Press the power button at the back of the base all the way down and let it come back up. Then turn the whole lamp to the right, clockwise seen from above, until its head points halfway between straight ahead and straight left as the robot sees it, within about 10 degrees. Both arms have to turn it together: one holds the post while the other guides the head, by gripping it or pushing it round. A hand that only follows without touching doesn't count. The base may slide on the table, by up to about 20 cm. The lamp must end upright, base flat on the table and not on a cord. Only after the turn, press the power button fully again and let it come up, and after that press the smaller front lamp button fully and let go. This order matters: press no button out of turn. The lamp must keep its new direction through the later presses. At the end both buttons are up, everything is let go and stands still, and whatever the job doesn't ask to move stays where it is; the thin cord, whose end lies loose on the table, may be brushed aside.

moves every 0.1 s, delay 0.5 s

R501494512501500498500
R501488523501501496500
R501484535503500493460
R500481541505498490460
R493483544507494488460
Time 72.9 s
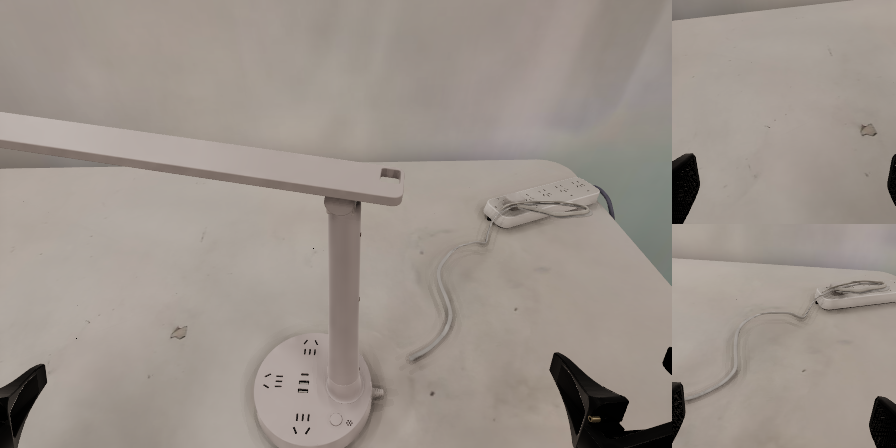C540 R561579297491532594600505508100 L418582297498543590600508498100

R487486544507491486460
R477493538506485487460
R469498532505481488464
R461503522503477491479
R459505514502476493500
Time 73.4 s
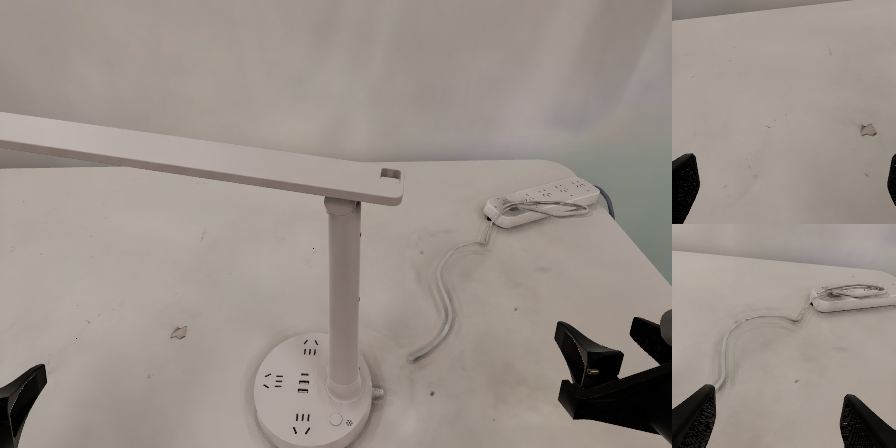C540 R561579306494535593600499507060 L418582297498543590600508498100

R458504510501475495500
R457502508501475497500
R458500507500474498500
R458500506500474500500
R460501504499475501500
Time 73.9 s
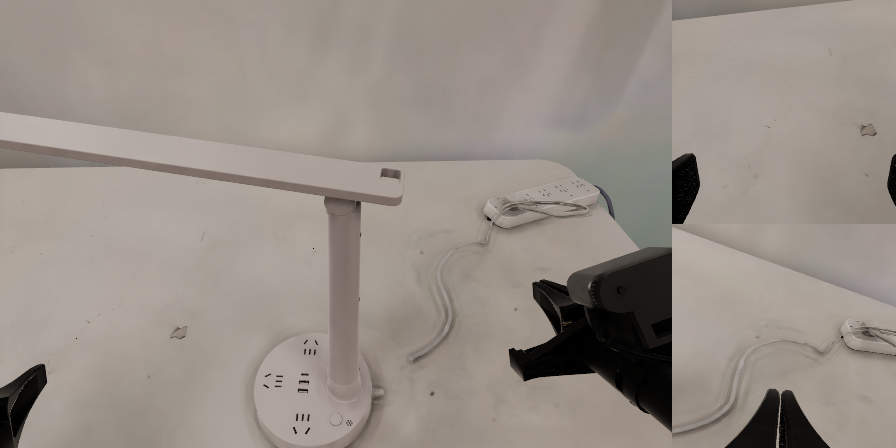C540 R551580318479536591594483529000 L418582297498543590600508498100

R461502502498475501500
R465503501497475502500
R468504499496475502500
R471506496495475502500
R475506494494477502500
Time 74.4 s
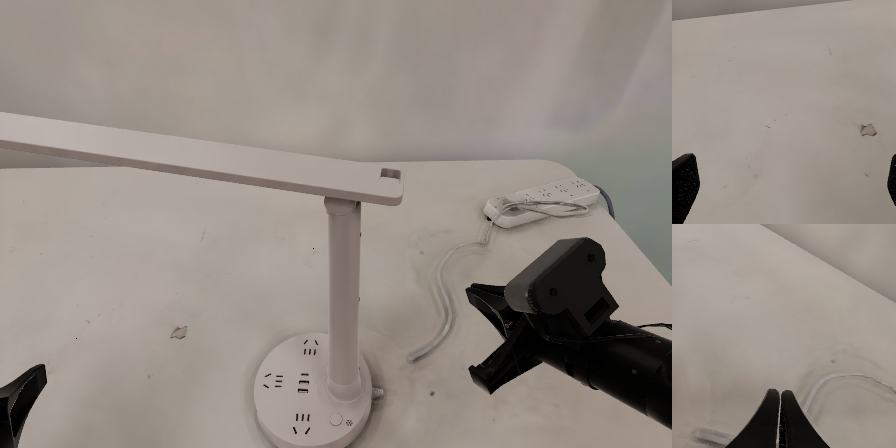C540 R535584320451540577578481560000 L418582297498543590600508498100

R484504495495484502500
R488504495495485502500
R490505495495486501500
R491505495495486501500
R494503497497490501500
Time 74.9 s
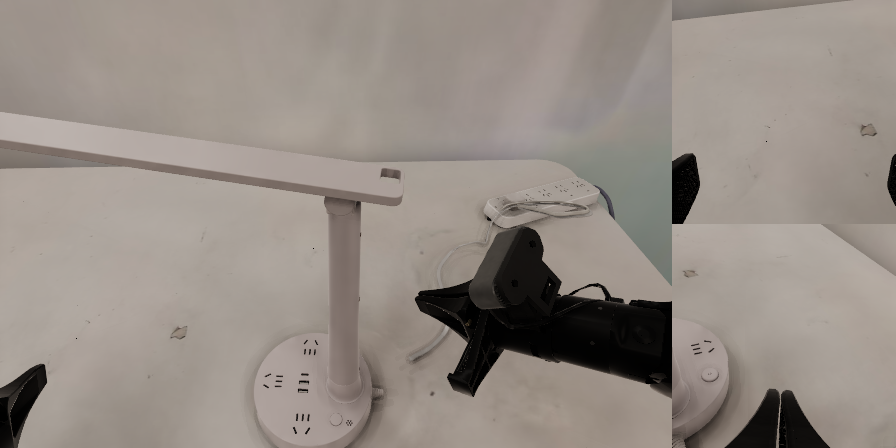C540 R521587319427543554554487583000 L418582297498543590600508498100

R496503497497491501500
R497504497497491501500
R497505496496490500500
R498505496496489500500
R498504497496491500500
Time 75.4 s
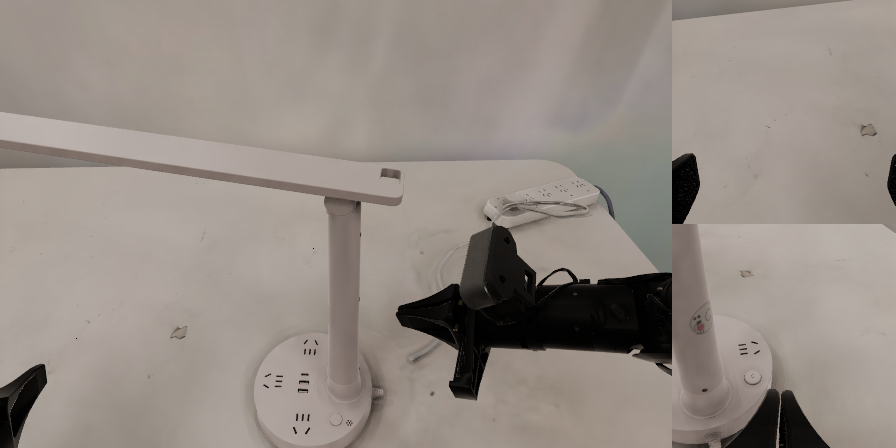C540 R517590317418545535536495593000 L418582297498543590600508498100

R499501498498494501500
R500499500499497501500
R500498501
R500498502
R500499503
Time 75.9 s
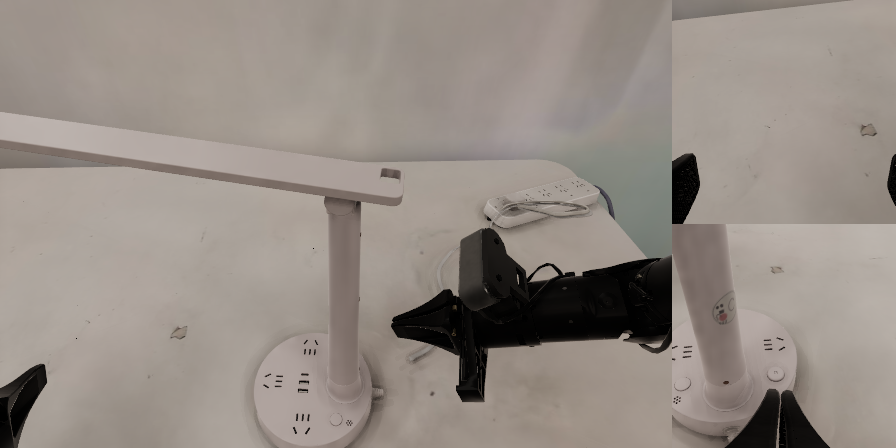C540 R515593315414547521524500597000 L418582297498543590600508498100

R500499502
hold
hold
hold
hold
